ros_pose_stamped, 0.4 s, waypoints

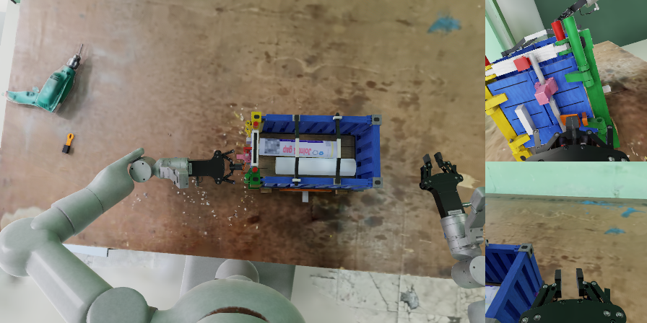R 442 -386 258, 92 30 -26, 30 -95 -2, 20. L 370 61 106, 19 -98 2, -95 -18 -26, 0. Camera 265 32 1150, 12 2 -99, 16 -99 0
right_pose: {position: {x: 0.4421, y: -0.3861, z: 0.2581}, orientation: {x: -0.786, y: -0.115, z: -0.599, w: 0.100}}
right_gripper: {position: 0.0200}
left_pose: {position: {x: 0.3702, y: 0.0613, z: 0.1057}, orientation: {x: 0.475, y: -0.514, z: 0.606, w: 0.379}}
left_gripper: {position: 0.0000}

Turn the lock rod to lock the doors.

right_pose: {position: {x: 0.4421, y: -0.3859, z: 0.2583}, orientation: {x: -0.786, y: -0.115, z: -0.599, w: 0.100}}
right_gripper: {position: 0.0196}
left_pose: {position: {x: 0.3716, y: 0.0577, z: 0.1057}, orientation: {x: 0.476, y: -0.513, z: 0.606, w: 0.378}}
